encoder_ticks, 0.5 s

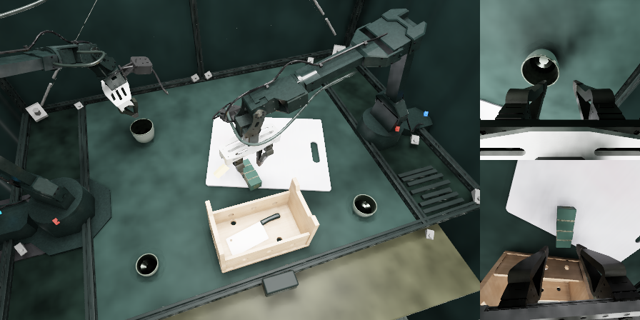R joints 4 23 -6 1 76 83, -51 -13 82, 1 0 -100, 22 -97 0, 49. L joints 55 -10 36 -11 54 47, 234 250 96, 6 -23 -97, 97 23 1, 40. Camera -461 150 705, 56 -19 -81, -31 -95 1
2094,2306,1974,2057,2915,2990,49,2677,1939,2456,1922,2663,2580,40

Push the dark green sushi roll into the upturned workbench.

2073,2299,2000,2062,2890,3042,55,2677,1939,2456,1922,2663,2580,39
